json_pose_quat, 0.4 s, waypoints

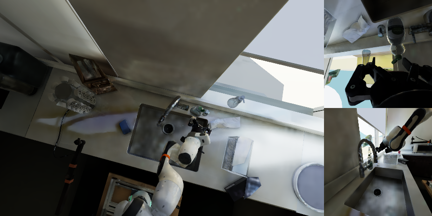R 649 -248 240, 73 -25 -63, 32 95 0, 83. Camera 449 -28 1356, 19 5 -98, 27 -96 0
{"arm": {"position": [0.649, -0.248, 0.240], "rotation": [0.422, 0.149, 0.892, -0.068], "gripper": 0.083}}

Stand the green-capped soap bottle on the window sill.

{"arm": {"position": [0.655, -0.198, 0.235], "rotation": [0.436, 0.112, 0.891, -0.056], "gripper": 0.082}}
